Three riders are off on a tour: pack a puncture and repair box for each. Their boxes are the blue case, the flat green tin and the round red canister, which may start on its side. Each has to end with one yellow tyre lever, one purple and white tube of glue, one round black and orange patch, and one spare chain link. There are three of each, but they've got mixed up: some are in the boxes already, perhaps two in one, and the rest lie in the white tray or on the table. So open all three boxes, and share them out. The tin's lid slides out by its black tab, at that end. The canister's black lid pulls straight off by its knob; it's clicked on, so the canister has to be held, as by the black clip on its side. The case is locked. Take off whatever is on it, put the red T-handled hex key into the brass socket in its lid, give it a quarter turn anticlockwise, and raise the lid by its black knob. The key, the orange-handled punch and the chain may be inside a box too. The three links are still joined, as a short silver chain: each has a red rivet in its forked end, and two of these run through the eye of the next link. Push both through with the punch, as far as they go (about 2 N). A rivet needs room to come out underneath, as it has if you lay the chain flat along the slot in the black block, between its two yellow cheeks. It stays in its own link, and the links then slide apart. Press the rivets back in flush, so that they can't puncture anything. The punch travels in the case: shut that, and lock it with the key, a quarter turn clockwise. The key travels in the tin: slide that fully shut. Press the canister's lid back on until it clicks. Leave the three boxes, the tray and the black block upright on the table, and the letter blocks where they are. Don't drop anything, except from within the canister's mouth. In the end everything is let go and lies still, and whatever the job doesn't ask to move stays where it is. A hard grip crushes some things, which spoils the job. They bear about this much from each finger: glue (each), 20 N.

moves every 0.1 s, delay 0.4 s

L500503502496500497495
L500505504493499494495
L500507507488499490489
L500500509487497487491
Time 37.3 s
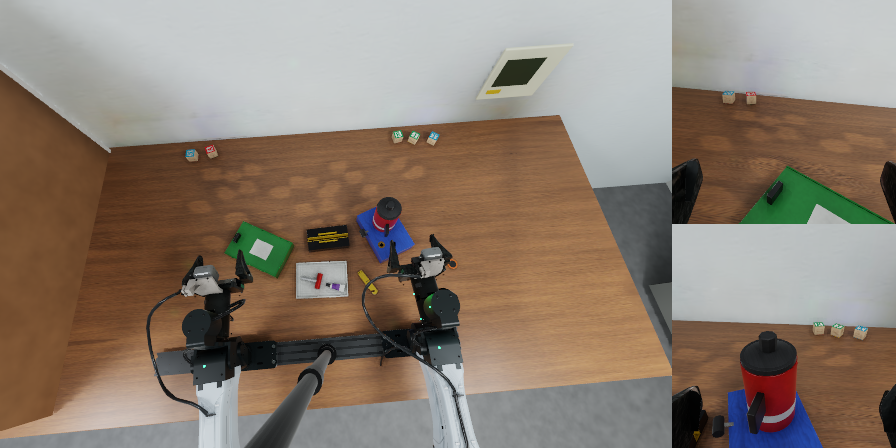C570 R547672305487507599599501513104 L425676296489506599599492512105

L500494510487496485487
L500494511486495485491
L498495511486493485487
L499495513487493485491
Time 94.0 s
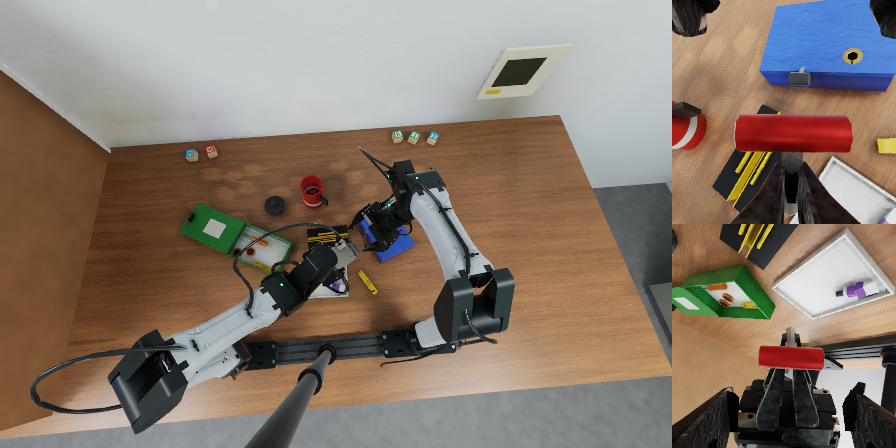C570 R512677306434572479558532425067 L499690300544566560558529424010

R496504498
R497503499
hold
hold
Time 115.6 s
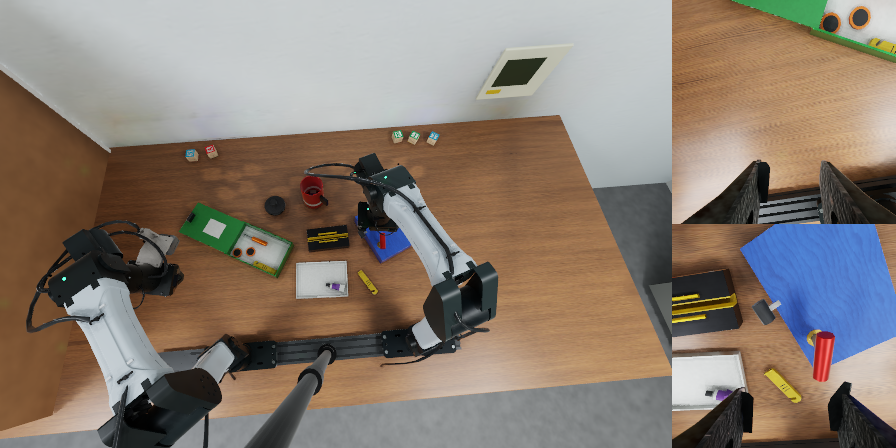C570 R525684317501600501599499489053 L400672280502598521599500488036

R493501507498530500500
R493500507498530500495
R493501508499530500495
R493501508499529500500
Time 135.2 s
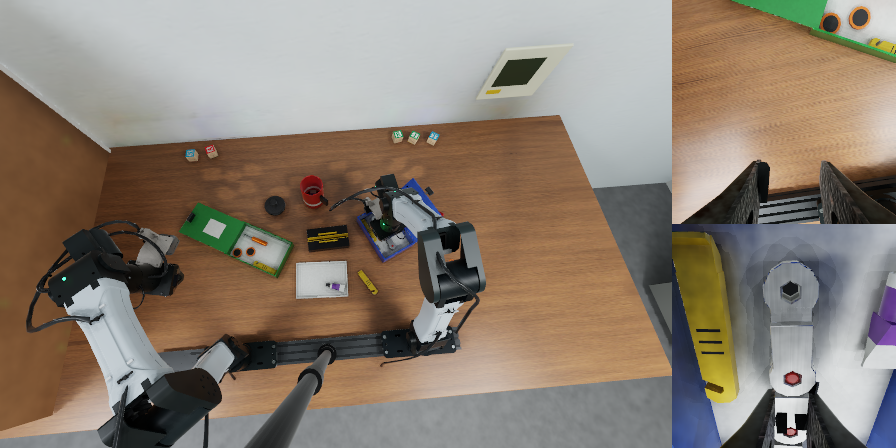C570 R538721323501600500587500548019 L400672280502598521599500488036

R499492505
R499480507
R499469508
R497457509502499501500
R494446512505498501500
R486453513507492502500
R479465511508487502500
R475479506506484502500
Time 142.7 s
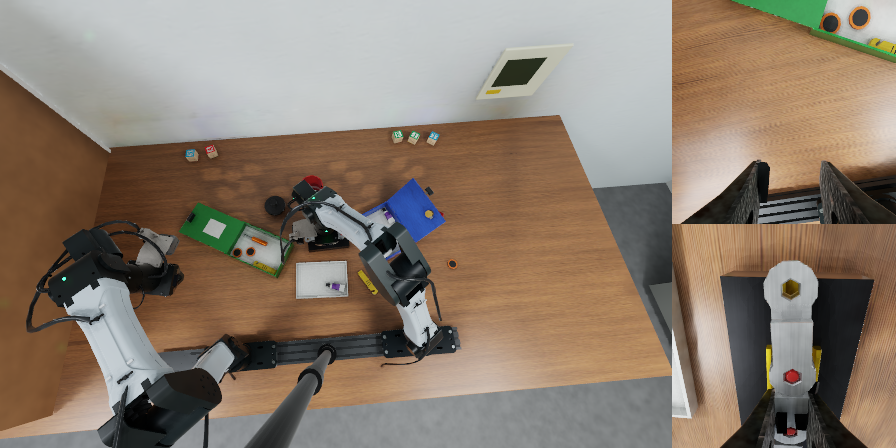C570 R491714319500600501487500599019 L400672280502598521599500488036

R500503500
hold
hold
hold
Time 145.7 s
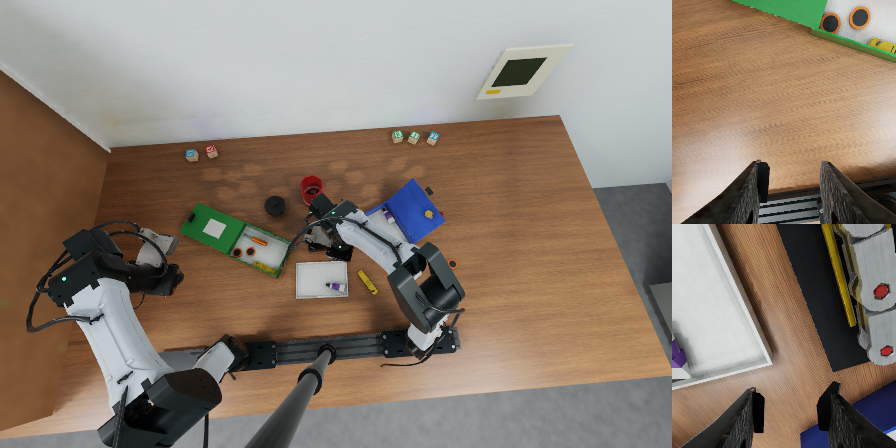C570 R505709303503600497536501593042 L400672280502598521599500488036

R519493477503530503500
R517499481503528502500
R513503485503524502500
R510505488503520502500
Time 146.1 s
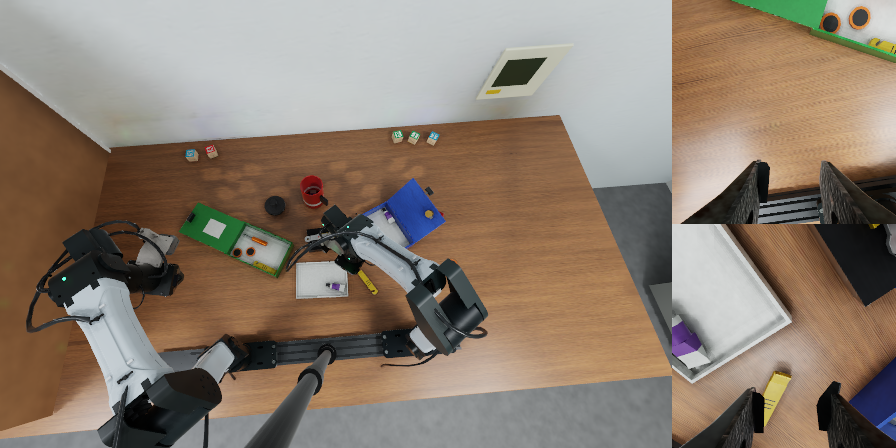C570 R513709295503600498561500580040 L400672280502598521599500488036

R507501492503514502500
R503501497503510503500
R500501500504506503500
R499502500503504502500
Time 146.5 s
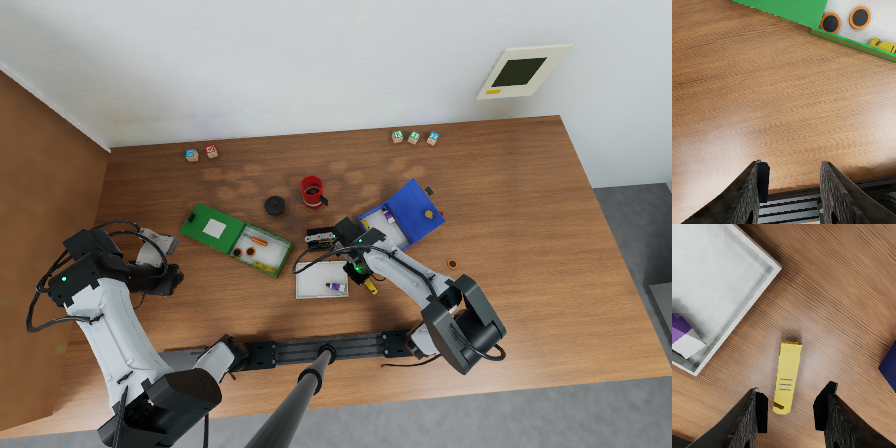C570 R519712289503600497577499564038 L400672280502598521599500488036

R499502500502503502500
R498503500502502502500
R499505499
R500506498
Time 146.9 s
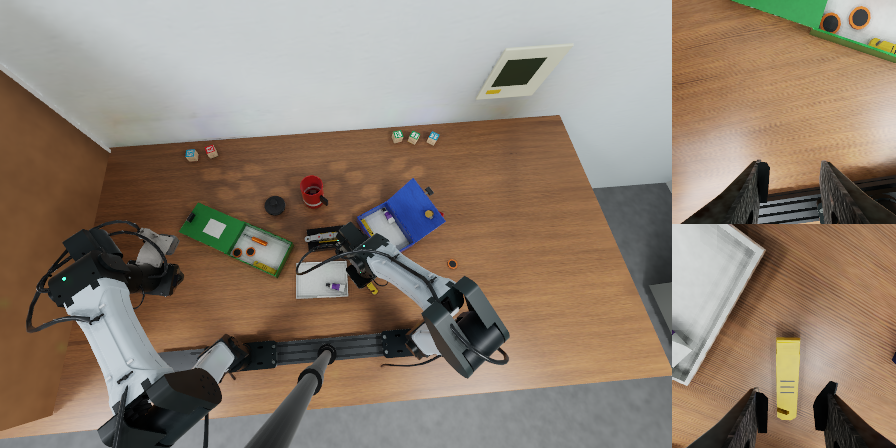C570 R520715289503600498581499559038 L400672280502598521599500488036

R500504498
R500501498
R500499498
R500498499
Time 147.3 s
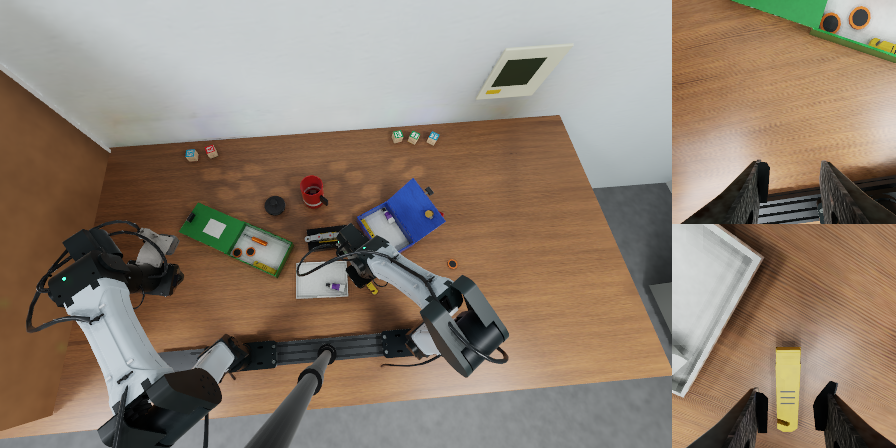C570 R519717289502600500581499558038 L400672280502598521599500488036

R500498499
R499497499
R499497500
R498496501
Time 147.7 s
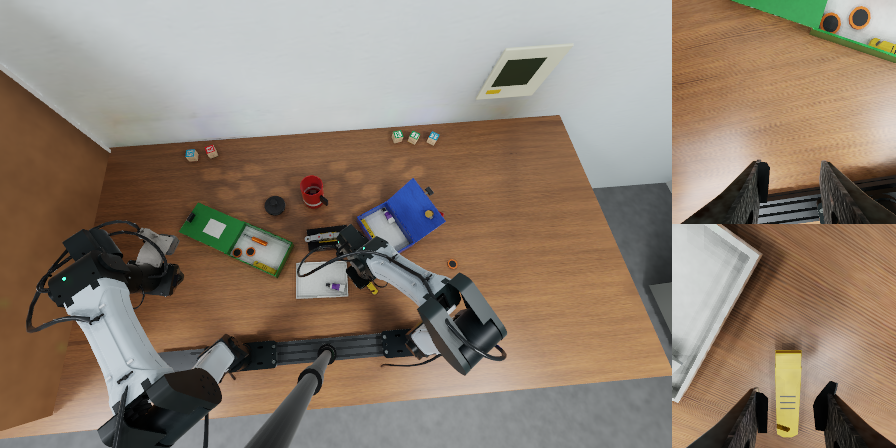C570 R520718289502600499581499558038 L400672280502598521599500488036

R498496501
R498497501
hold
hold
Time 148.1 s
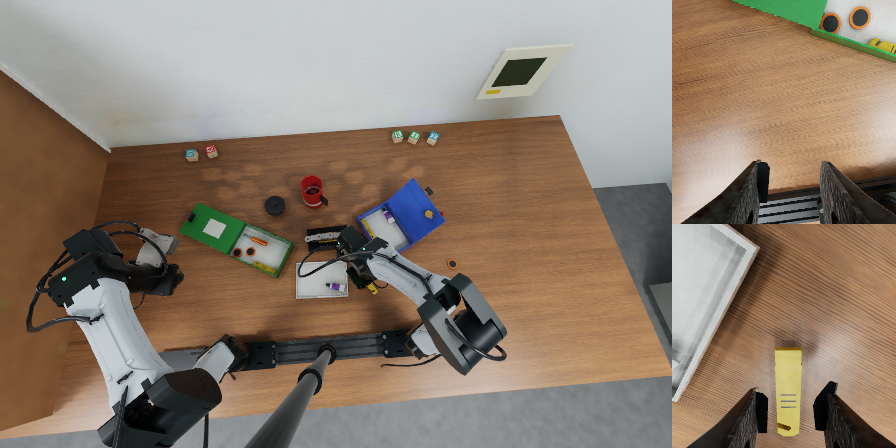C570 R520718289502600499582499557038 L400672280502598521599500488036

hold
R500505499
R501509498500498500500
R502511497
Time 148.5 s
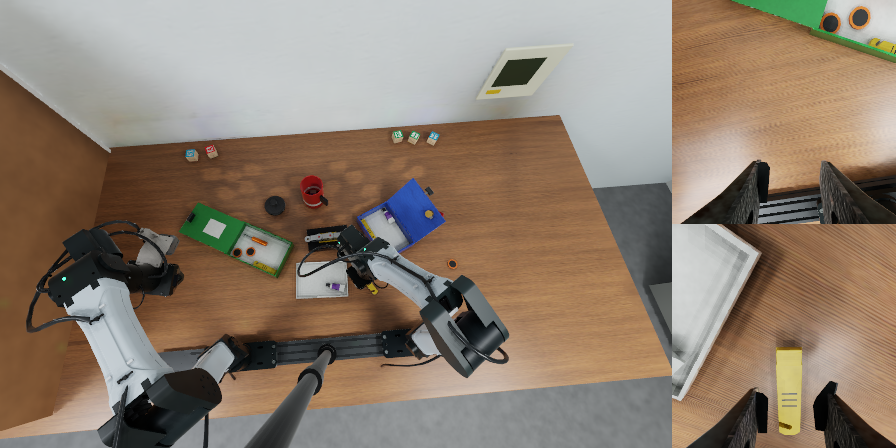C570 R520717289501600500582499557038 L400672280502598521599500488036

R503512496499497499500
R502510496499497499500
R502511496498497498500
R501512498498497498500
R501514499497497498500
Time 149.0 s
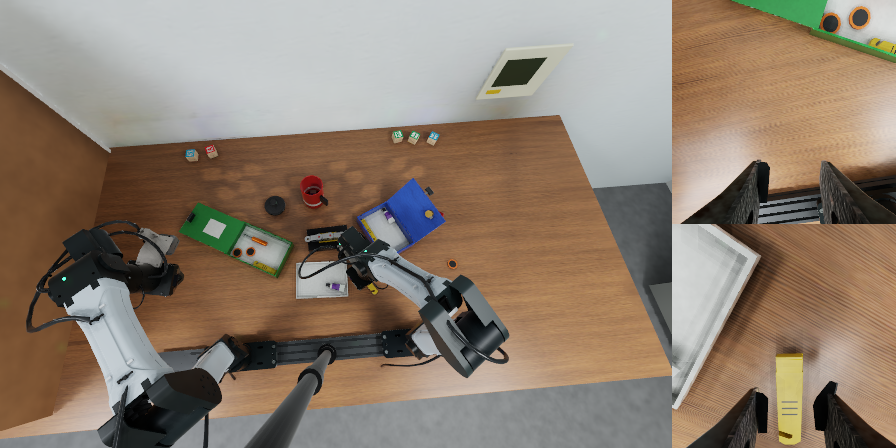C570 R519719289499600502582499557038 L400672280502598521599500488036

R502512497497497498500
R502509496497497498500
R502507496498498498500
R502507497498498498500
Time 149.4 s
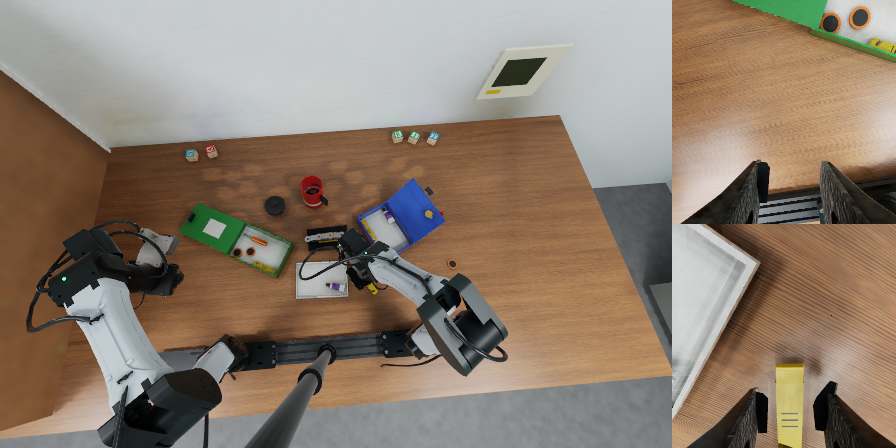C570 R519721290499600503582499557038 L400672280502598521599500488036

R503506497497498498500
R503506496497498498495
R502505497498498498495
R501502499499499499491
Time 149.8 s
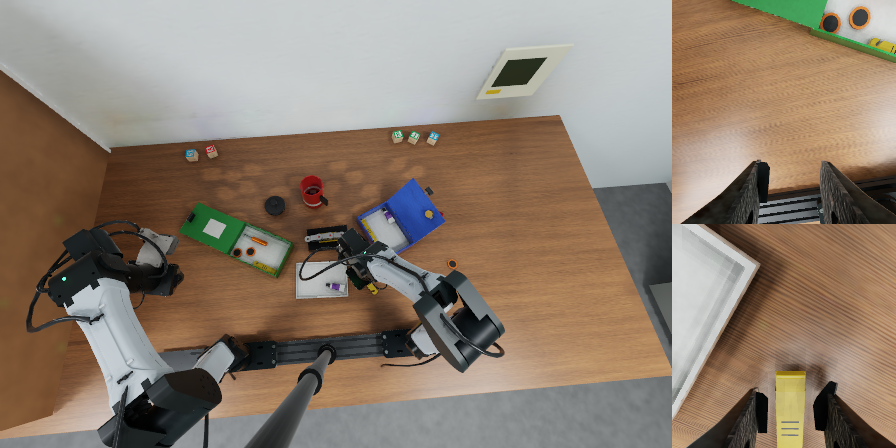C570 R519722290499600502582500558038 L400672280502598521599500488036

R501501499499499499491
R500500500500500500491
R500500500500500500491
R500500500500500500491
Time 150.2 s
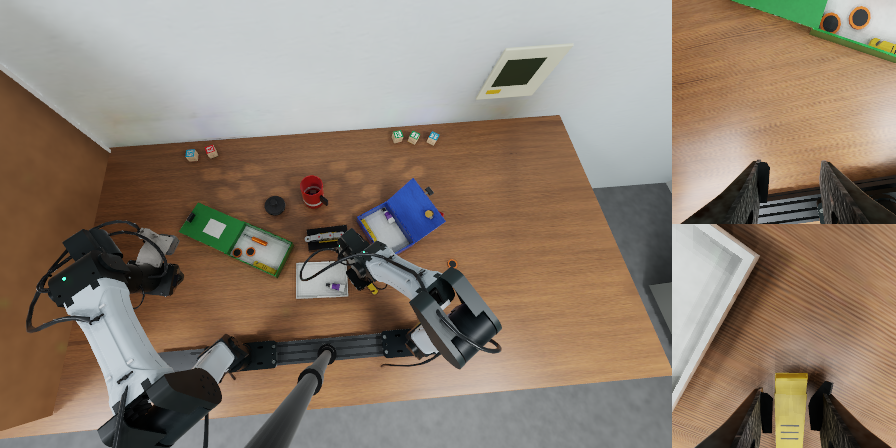C570 R519723289500600500581499559030 L400672280502598521599500488036

R500500500500500500491
R500500500500500500492
R500500500500500500495
R500500500500500500495
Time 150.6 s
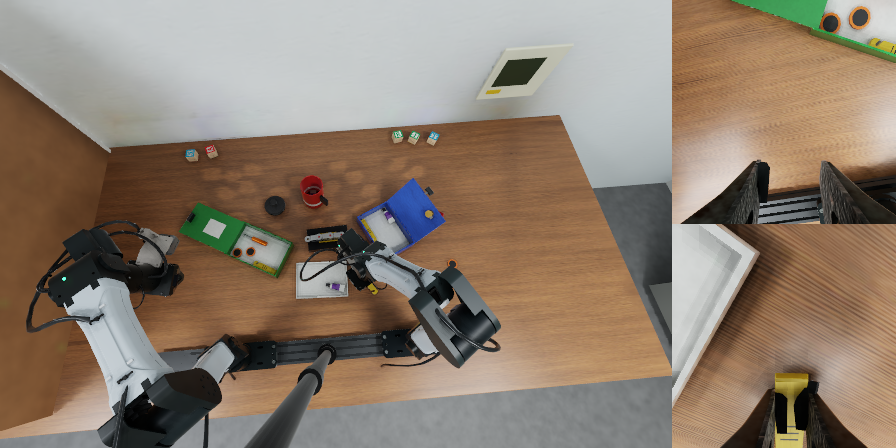C570 R520723289501600500581499559017 L400672280502598521599500488036

R500500500500500500506
hold
hold
hold
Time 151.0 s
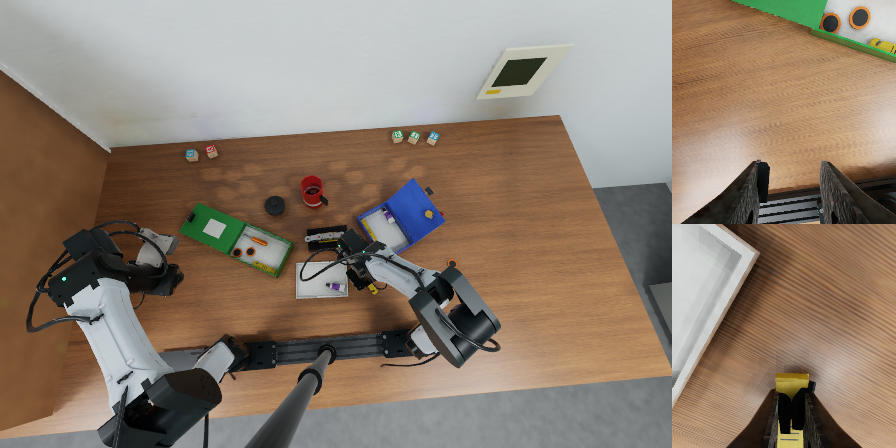C570 R520723289501600500581499559016 L400672280502598521599500488036

R498487503
R496475506
R484463527507501504500
R472455549516501510500
R470457554518501511500
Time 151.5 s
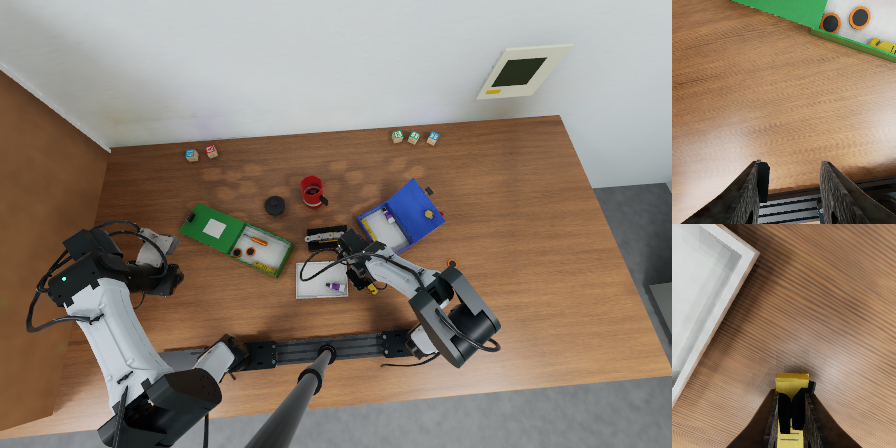C570 R520723288501600499581499559016 L400672280502598521599500488036

R476463548517501510500
R480467543515502509500
R486475533512502507500
R485473535512502507500
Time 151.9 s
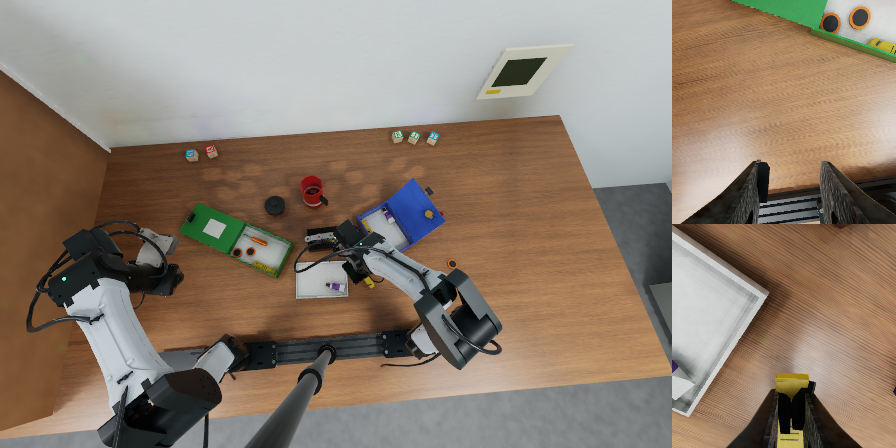C570 R514713296497600505581500559016 L400672280502598521599500488036

R483472538513501508500
R479468545515502509500
R480469544514502508500
R481471543513502508500
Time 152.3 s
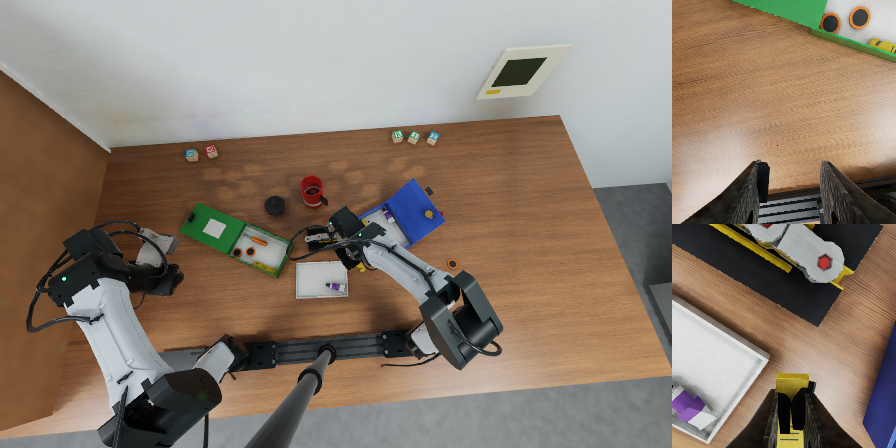C570 R509708305490598515581500558016 L400672280502598521599500488036

R482471543513502508500
R481470543514502508500
R481469543514501508500
R481469543513501508500
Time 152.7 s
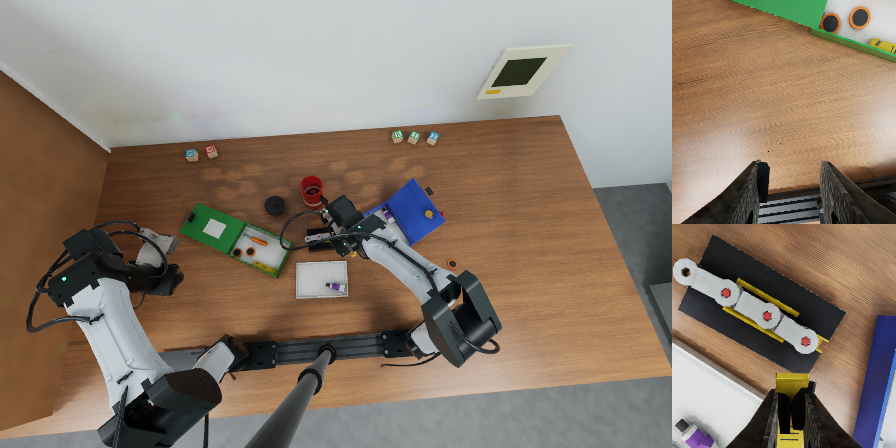C570 R502700317481594528582499558016 L400672280502598521599500488036

R482469541513502508500
R484471538512502508500
R487474533510502507500
R490477529509502506500
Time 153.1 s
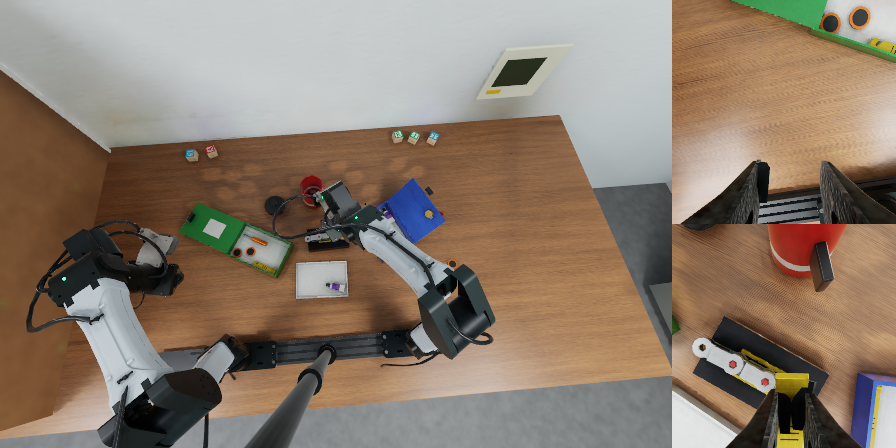C570 R495693329473588540582499557016 L400672279502598521599500488036

R492480524508502505500
R490478526508502505500
R488475531509502506500
R491478526508502505500
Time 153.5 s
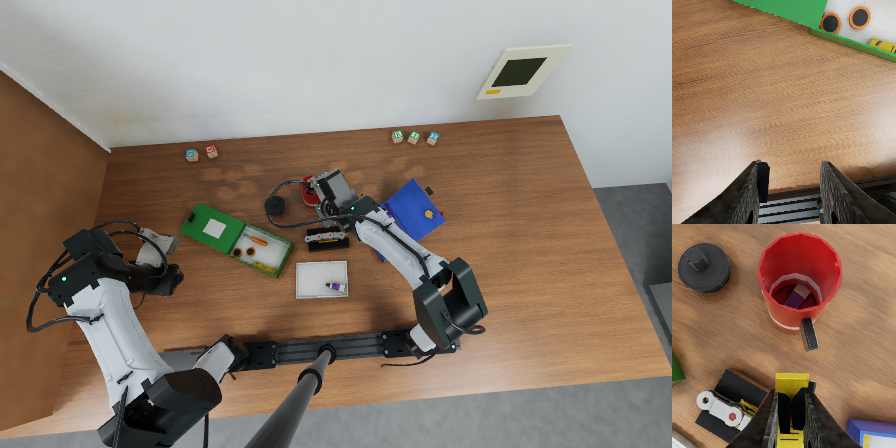C570 R490687338468582548583499556016 L400672279502598521599500488036

R496483517506501504500
R499487511504501503500
R499488510503501502500
R499489509503501502500
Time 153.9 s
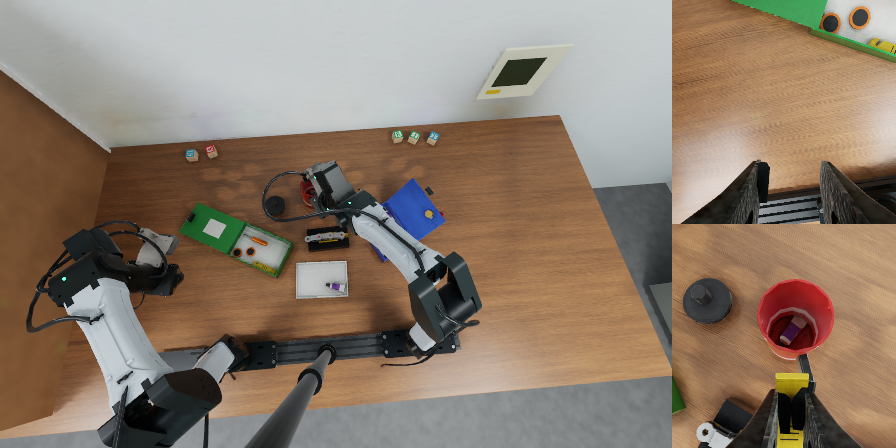C570 R487684343466578553583499556016 L400672279502598521599500488036

R499488509503501502500
R500491507502501502500
R500493505
R499497502
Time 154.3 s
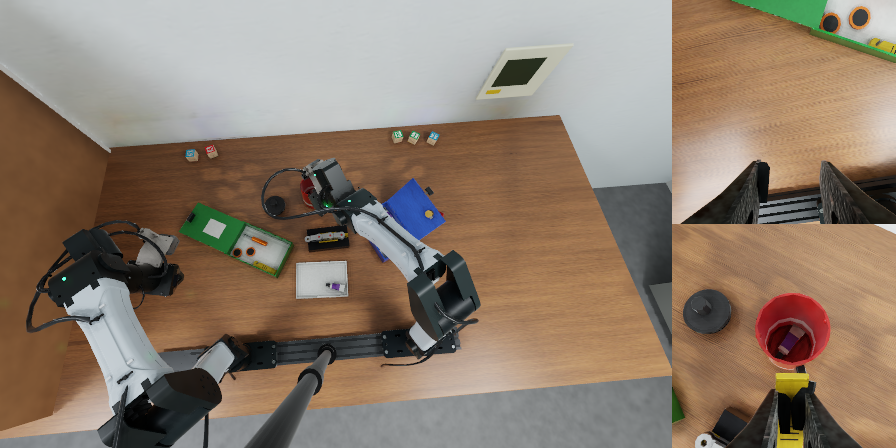C570 R487683345465576554583499556016 L400672279502598521599500488036

hold
hold
hold
R498499502501496501500
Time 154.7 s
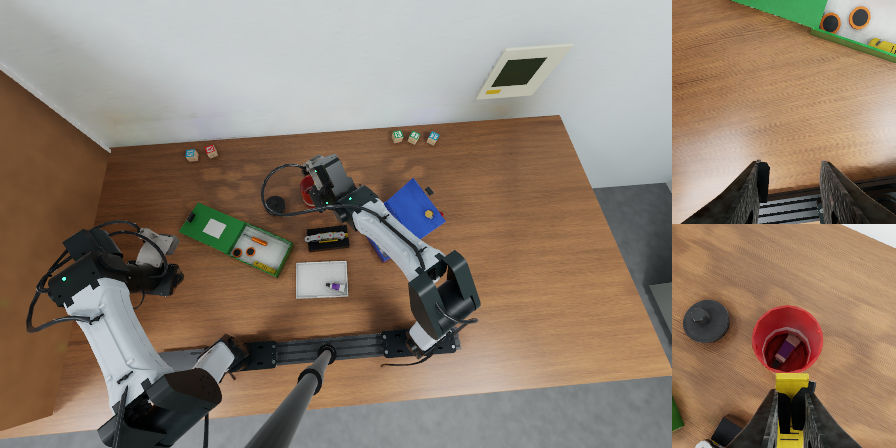C570 R487681346464575556583499555016 L400672279502598521599500488036

R497498504501492502500
R495497506501486504500
R493496508502481506500
R489496508504476508500
R487495506505474508500
R485495504506473509500
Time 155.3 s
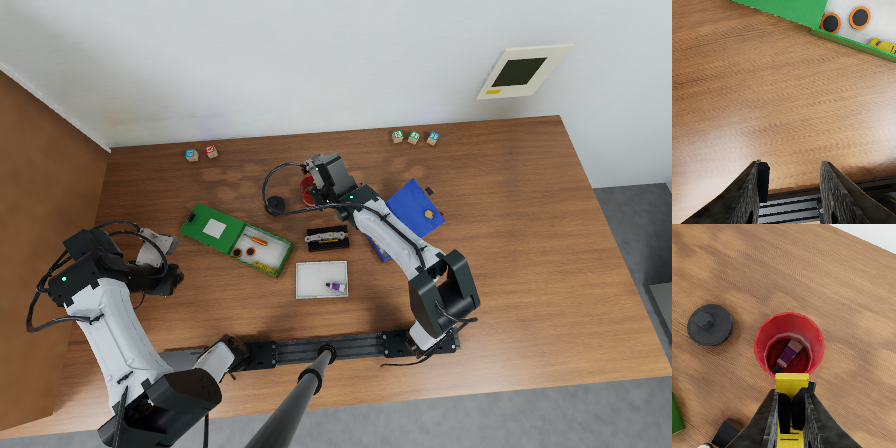C570 R486680348459573555581501559016 L400672279502598521599500488036

R484494503507472510500
R485493503508473511500
R485493502509473511500
R486493501510475512500
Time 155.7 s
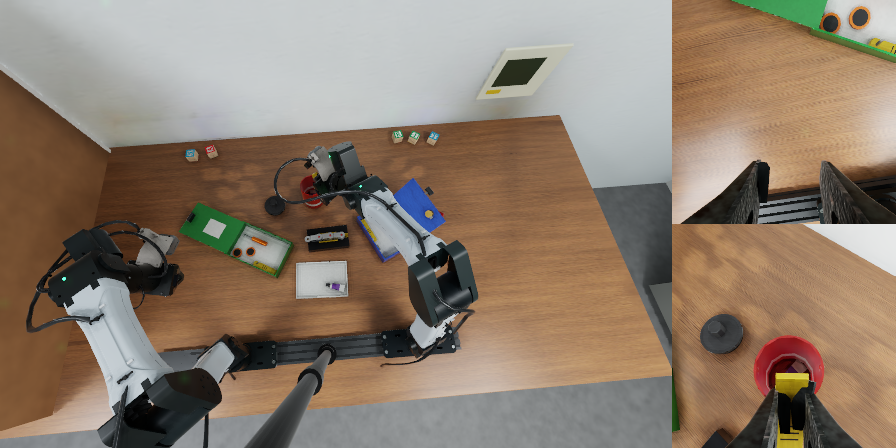C570 R484678353442566548567504575016 L400672279502598521599500488036

R486493501511476513500
R488500498509480511500
R491507496506484508500
R493515494502489505500
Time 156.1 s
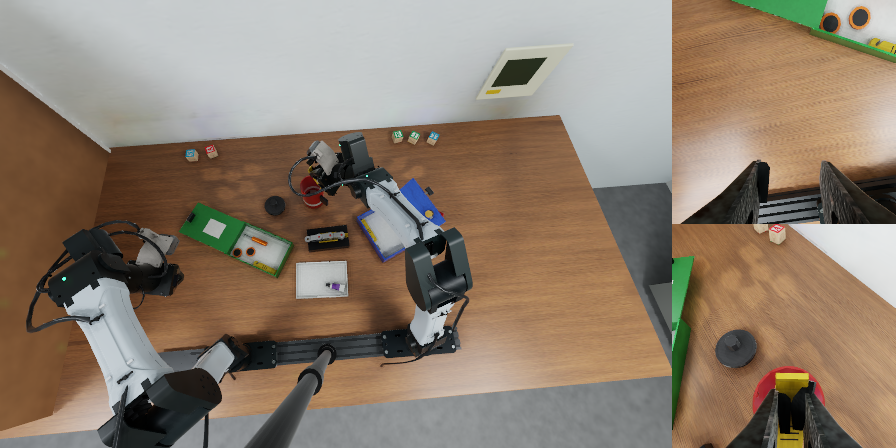C570 R481676357425554538547503588016 L400672279502598521599500488036

R496520494500493503500
R498522494499496501500
R500526493497498500500
R501530492496498499500
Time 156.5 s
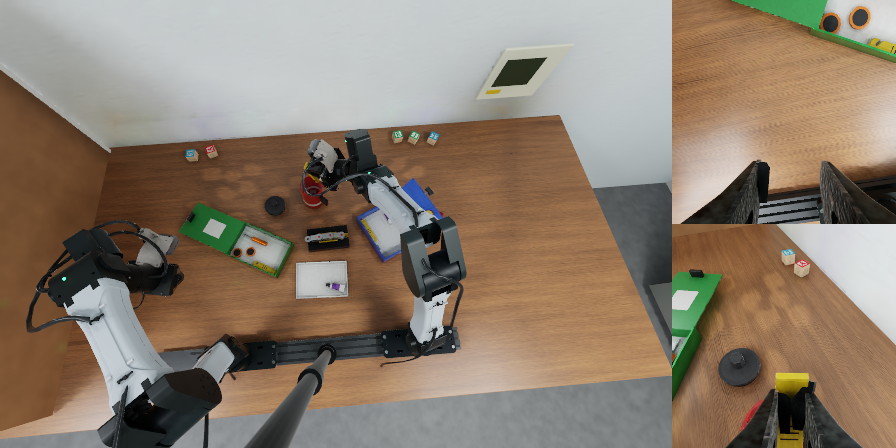C570 R478677359415543530532498595016 L400672279502598521599500488036

R501533491495498499500
R500533491495499499500
R500532491495499499500
R500526490495499498500
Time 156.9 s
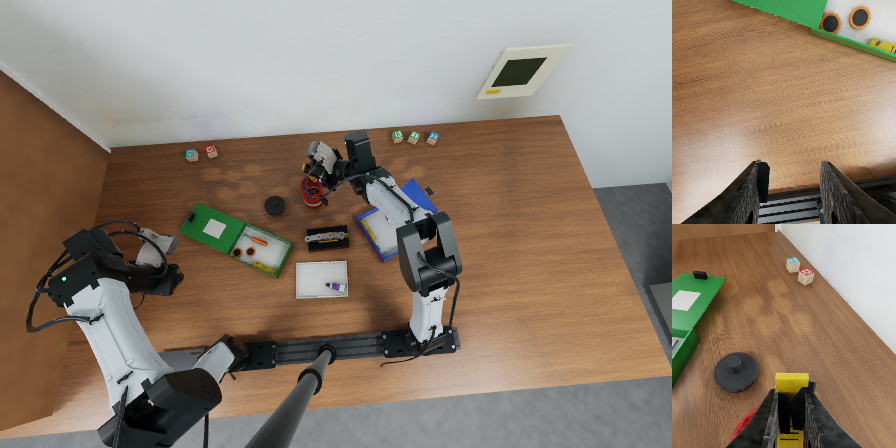C570 R477679360413540529530495595016 L400672279502598521599500488036

R500525490495499498500
R500523490495499499500
R500525490495499499500
R500524490495499499500
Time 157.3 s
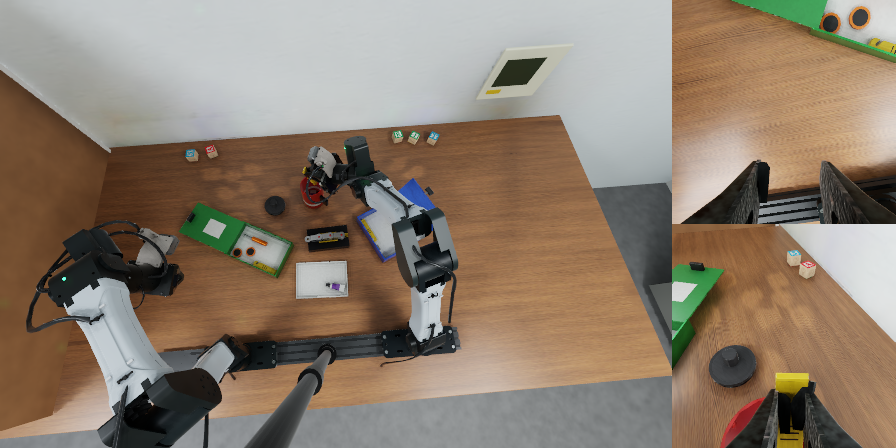C570 R477685360413540529530496595016 L400672279502598521599500488036

R500524490495499498500
R500523490495499498500
R500524490495499499500
R500523490496499499500
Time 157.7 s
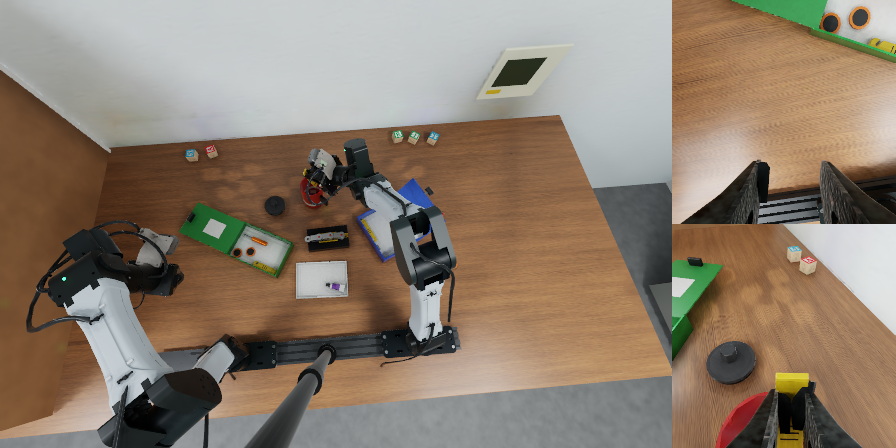C570 R477688360413540529530496595016 L400672279502598521599500488036

R500521489495499499500
R500518489495499498500
R500516489495499499514
R500515490496499499508
